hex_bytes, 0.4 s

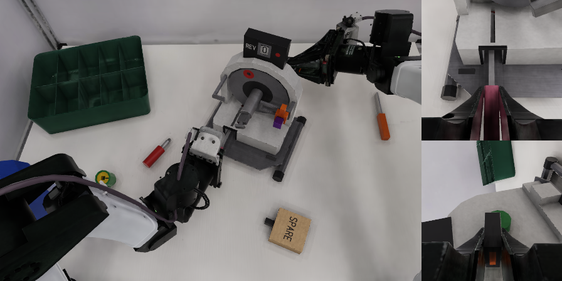R 149 523 487, -86 26 43, 23 97 -11, 16. L -16 623 335, 42 18 89, 90 1 -43, 16. Camera 703, -5 86 50, 100 5 0

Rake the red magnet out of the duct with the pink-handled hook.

800800800800800800F48820802880800800800FFF
